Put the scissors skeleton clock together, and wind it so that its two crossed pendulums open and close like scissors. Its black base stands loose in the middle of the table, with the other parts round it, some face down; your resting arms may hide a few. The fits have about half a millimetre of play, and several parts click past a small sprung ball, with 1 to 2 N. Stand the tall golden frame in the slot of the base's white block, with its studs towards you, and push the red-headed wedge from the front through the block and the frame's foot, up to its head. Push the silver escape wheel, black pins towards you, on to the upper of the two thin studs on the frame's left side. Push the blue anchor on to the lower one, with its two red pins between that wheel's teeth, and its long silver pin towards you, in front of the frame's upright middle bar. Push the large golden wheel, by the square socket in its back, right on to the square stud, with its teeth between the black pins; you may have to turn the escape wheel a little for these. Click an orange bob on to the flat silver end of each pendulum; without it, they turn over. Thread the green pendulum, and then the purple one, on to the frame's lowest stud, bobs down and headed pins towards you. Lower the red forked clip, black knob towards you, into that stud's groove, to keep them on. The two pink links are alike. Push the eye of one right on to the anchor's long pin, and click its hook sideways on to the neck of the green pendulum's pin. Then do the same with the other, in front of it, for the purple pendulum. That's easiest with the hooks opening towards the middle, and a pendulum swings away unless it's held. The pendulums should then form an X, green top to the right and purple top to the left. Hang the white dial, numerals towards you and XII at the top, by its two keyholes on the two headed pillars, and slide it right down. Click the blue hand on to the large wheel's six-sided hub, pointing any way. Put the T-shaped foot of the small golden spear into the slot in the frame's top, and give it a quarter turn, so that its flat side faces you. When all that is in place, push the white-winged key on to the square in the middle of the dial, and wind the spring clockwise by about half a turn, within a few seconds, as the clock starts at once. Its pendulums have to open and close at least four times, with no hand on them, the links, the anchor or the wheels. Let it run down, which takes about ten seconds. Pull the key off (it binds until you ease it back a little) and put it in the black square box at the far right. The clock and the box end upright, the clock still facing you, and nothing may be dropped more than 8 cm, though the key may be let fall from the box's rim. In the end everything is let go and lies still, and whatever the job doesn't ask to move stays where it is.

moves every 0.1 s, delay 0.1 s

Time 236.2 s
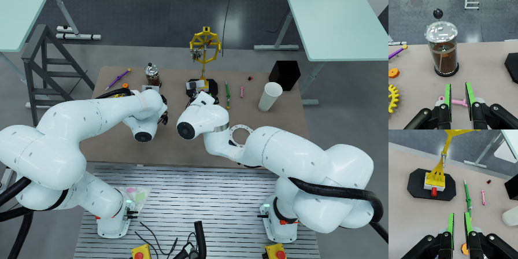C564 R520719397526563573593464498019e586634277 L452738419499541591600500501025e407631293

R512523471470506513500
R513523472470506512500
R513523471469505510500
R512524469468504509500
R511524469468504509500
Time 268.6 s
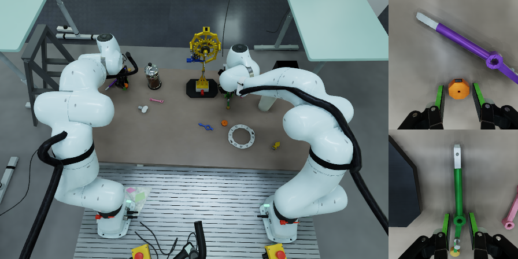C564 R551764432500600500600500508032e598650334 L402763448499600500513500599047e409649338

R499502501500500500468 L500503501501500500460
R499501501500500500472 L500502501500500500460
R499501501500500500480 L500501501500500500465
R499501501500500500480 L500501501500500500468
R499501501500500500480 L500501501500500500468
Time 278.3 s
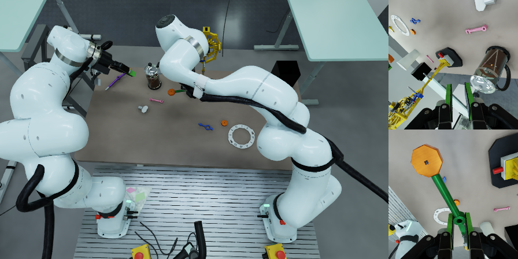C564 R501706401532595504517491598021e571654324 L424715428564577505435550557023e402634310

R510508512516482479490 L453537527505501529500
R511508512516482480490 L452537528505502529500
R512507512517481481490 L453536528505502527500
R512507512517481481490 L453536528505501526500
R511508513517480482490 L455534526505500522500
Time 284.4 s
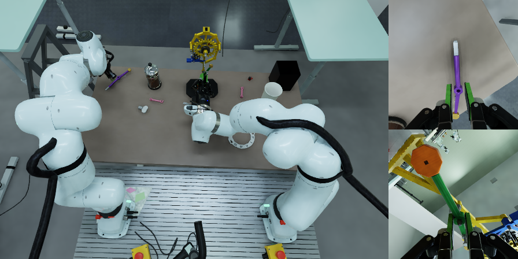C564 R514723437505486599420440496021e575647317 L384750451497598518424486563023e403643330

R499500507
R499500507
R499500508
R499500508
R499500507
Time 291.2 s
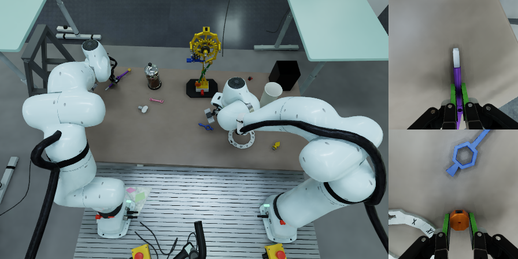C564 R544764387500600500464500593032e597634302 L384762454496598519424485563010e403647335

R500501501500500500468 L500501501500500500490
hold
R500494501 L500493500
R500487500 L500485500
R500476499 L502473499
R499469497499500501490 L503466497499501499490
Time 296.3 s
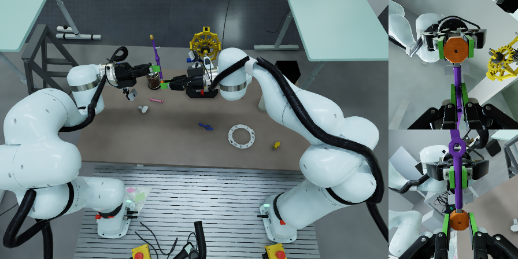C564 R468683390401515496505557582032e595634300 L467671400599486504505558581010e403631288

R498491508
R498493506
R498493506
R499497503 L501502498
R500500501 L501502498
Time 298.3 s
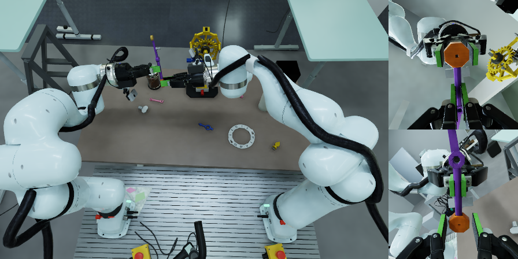C564 R470682392401514496505557582044e595634301 L467671400599487504505558582010e403631288

R521493502500498497500
R514485508499495494500
R507479514499493491500
R500471522499491487488
R497469524499490484488
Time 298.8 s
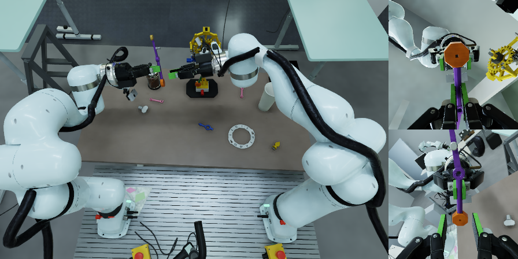C564 R476672398404525489505557582040e596635303 L467671400599487504505558582010e403631288

R497473522499491486492
R498477520499492488500
R498485514499494492500
R496487512499496493500
R492497505499498496500
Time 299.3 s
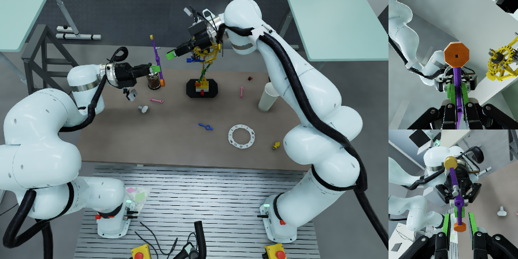C564 R475659407412541477505557582031e590640315 L468671400599487504505558582010e403631288

R488504499499499497500
R491507498
R497504500
R501502500
R501503499
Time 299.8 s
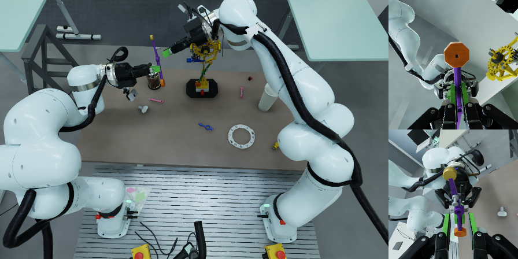C564 R472659407412542477506557582031e588642318 L468671400599487504505558582010e403631288

R500504499
R500503500
hold
hold
hold
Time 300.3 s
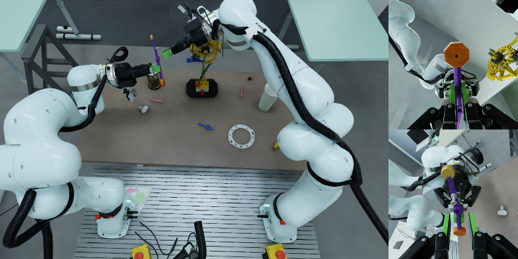C564 R472660407413543476506558582031e588642318 L468671400599487504505558582010e403631288

hold
R497502498
R494504497
R487507496
R483509496
R485508497
R491505499
R497502500
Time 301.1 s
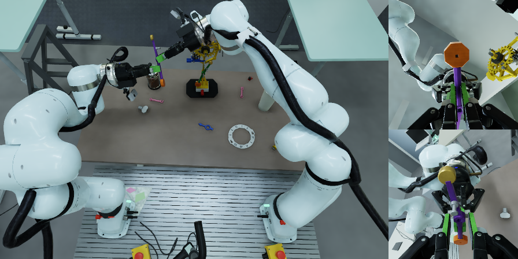C564 R466664405413543476506558581031e586643318 L468671400599487504505558582010e403631288

R497501500
R497501500500500500468
R498501500500500500468
R499500501500500500472
R499500501500501500480
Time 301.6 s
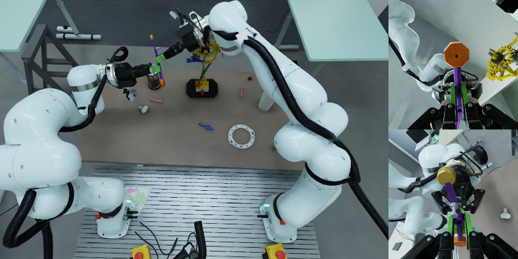C564 R465664404413543476506558581019e585643318 L468671400599487504505558582010e403631288

R499500501500501500480
R499500501500501500480
L500500500500500500514
L500499500500500500510
L494500499500500500510
L487502499
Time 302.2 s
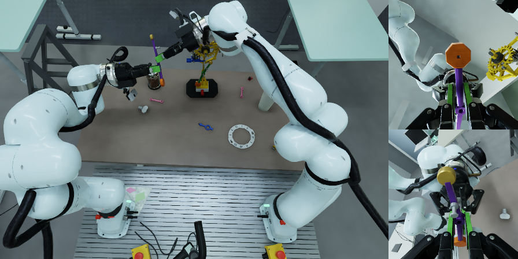C564 R465664405413543477507558581019e585643318 L467671400599486504505558582020e403631288

L479506499502501502500
L476509499504502504500
R505498492499501495490 L481516503510503509500
R510495485497502490490 L487523506516505513500
R515490476495506483490 L494528508520508517500
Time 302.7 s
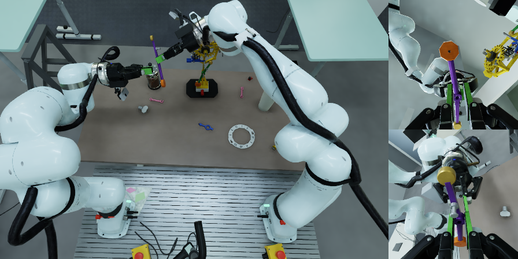C564 R466664402416548477512559580019e586642316 L458677401600498500501545589020e402631291

R517489474495508479490 L495529510522510518500
R521495473496511475490 L497528509523511518500
R524497474496513473490 L497526509523512517500
R528506481497515473490 L497525507523514515500
R528511486499515474490 L497524507523516514500
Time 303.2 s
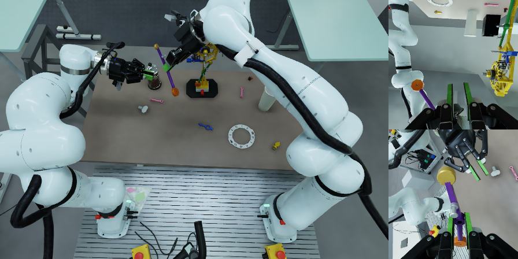C564 R478661388440579486552552568019e589637307 L457690405594530486513505599020e403632301

R527520495502516474490 L497523507522518513500
R525522499503516474490 L497522508522518513500
R522523505506517476490 L496521507521519512500
R520525509508517476490 L496522506521520511500
R518527511512517478490 L496521506520522510500
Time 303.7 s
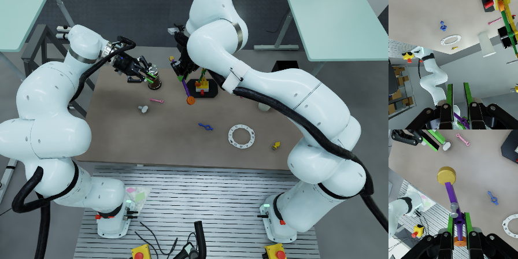C564 R491673388479598505586516548019e587637303 L456701408578557474548472583020e405634308

R518527511514517478490 L496520507519522510500
R517527514517516481490 L496519507518523509500
R516529515519515482490 L496519507518524508500
R515531518523513485490 L495520507517525507500
R515531519526511487490 L495520507516525507500
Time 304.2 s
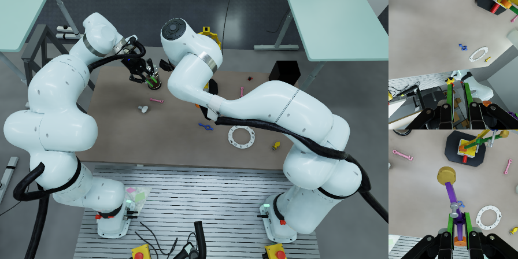C564 R501688395520592534594473519019e583637301 L455710411556577469581458541020e407635314

R515533521528508491490 L495519506515526507500
R515534523529505493490 L496518506515527507500
R514537528530500497490 L496518506514527506500
R513538530531497499490 L495519507513527506500
R512542532529491504490 L495519507512528505500
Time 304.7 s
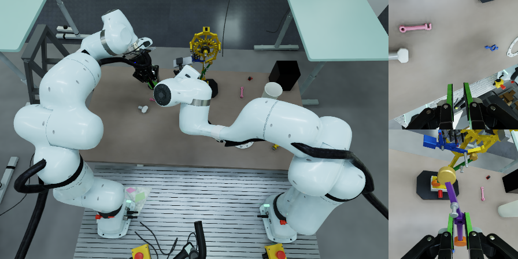C564 R508706408533560573591459493019e584637299 L454719413532590470592462486020e411637317

R512543534527488506490 L495518507512528505500
R511539531519487507490 L496518507511528505500
R509531527514489506490 L495519507510529506500
R501518524508492504490 L495520507509529505500
R500511524506494503490 L495520507508529505500
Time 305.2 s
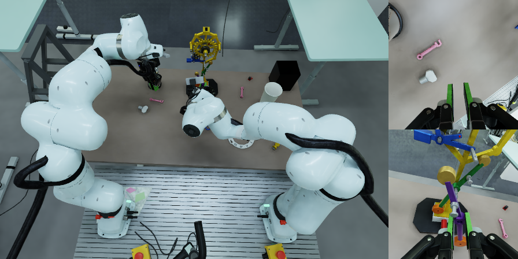C564 R514724422513535593595469499019e584637302 L453727416510597478571477434020e413637318

R498503521502497502490 L494520507508529505500
R498501517 L496519507508530505500
R498500509 L496521507507530505500
R498500503 L495521507506529506500
L495522508505529506500
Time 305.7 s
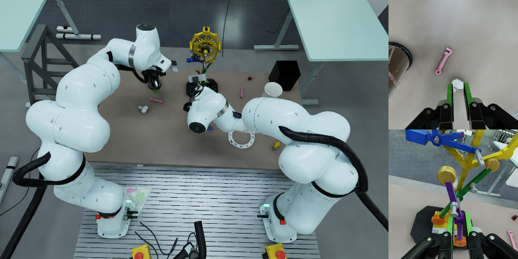C564 R514725429510533594595470501019e583639305 L452737419493599491526493404020e415638318

L496523509505530506500
L495524508504527505500
L495523507503524505500
L495521504502515503500
L495521504501506502500
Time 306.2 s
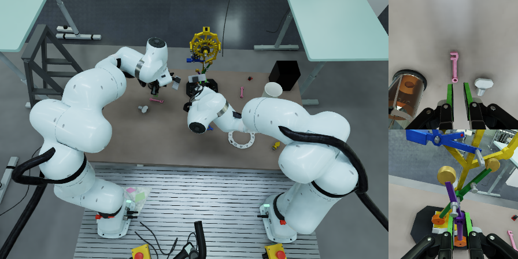C564 R514725429510533594595470501019e582639305 L451748422484599503482500402020e416638319

L495513502
L496506502
L498500501
L498500500
L498501500
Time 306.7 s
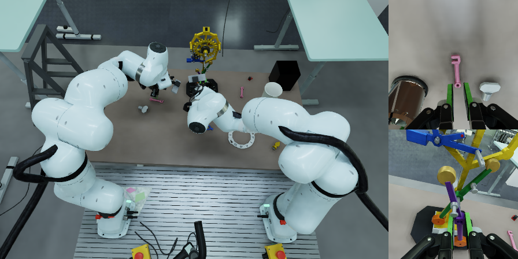C564 R514725429510533594595470501019e582639305 L450751422483599503481500402020e417639320

L498501500
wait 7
R500500502501499500490
R499500503502498500490
R499500505
R500500506
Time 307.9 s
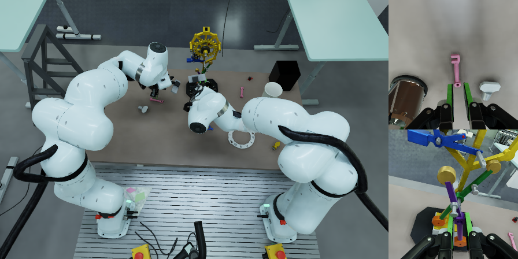C564 R514725430508532594595470502019e582639305 L450751423483598503481500402020e417639320

R500499507
R500500507
R499500507
R500501507
R500502508
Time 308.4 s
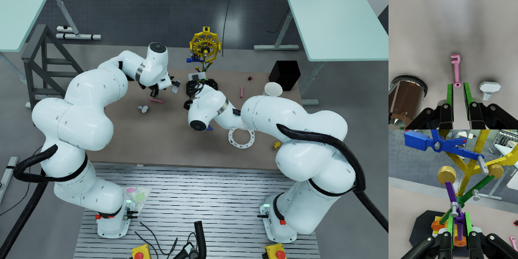C564 R514725433508531595595470502019e581640307 L450751423483598503481500402020e417639320

R500502507
R500502507
R500502507
R500502507
R500502507
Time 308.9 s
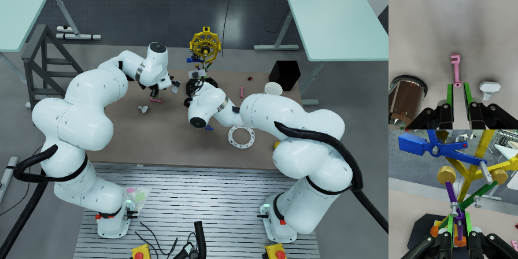C564 R513725437508531595595470502019e580641308 L450751423483598503481500402020e417639320

R500502505
R500502504
R501502502
R501502502
R501502502
R501502502
R501502502
R501502502
R501502502
R501502502
R500501501500500500514
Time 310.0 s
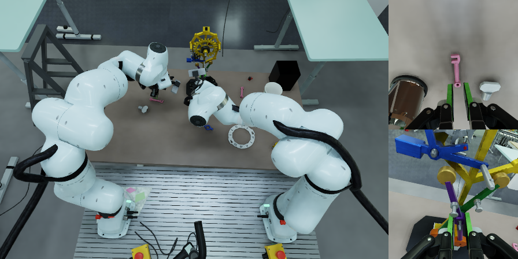C564 R513725438508531595595470502019e580641309 L450751423483598503481500402020e417639320

R500501499500500500509
R500501499500500500509
hold
R501499493
R501499487
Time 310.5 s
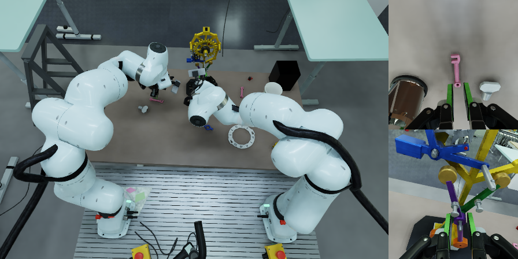C564 R513725437508532595595470502028e580641308 L450751423483598503481500402020e417639320

R502497478
R502496475
R510498478498502502500
R517501484496504503500
R530506493492507505500
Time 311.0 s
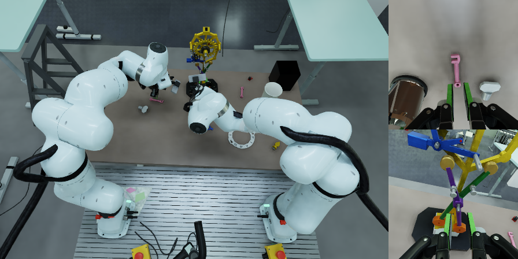C564 R516724428510534594596473500028e585638304 L450751423483598503481500402020e417639320

R536510499490509507500
R548513505485513510494
R553515507481515513494
R552514512478517514500
R547514515479517514500
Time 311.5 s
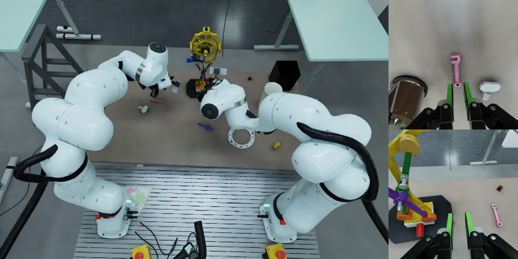C564 R540730430521561576598491480022e592636304 L450751423483598503481500402020e417639320

R541514519479517514500
R538514522479517514500
R537512528478517515500
R534512529478517515500
R532511532479516514500
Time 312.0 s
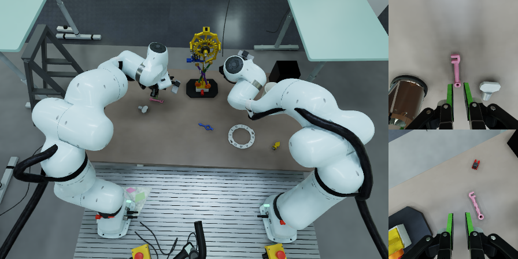C564 R563737442520589541586504450022e594640314 L450751423483598503481500402020e417639320

R532510534479516514500
R531509535481515513500
R529508534482514512500
R523507528487510509500
R519506524490507507500
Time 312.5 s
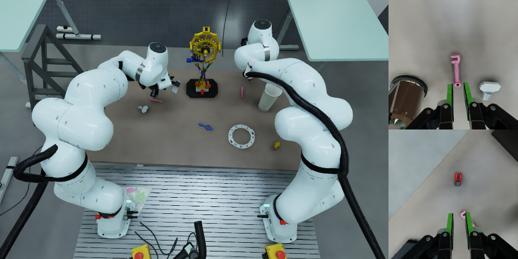C564 R580743458505600508569502428022e594652335 L450751423483598503481500402020e417639320

R514506517493506505500
R511507512494504504500
R505512508497502502500
R502516503
R499511500
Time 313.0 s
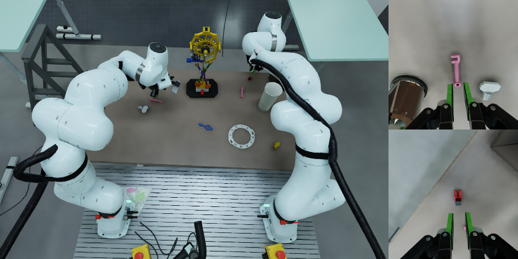C564 R585748463500600500565500424022e596663345 L450751423483598503481500402020e417639320

R500503500
R501498499
R501499498
R501500498
hold
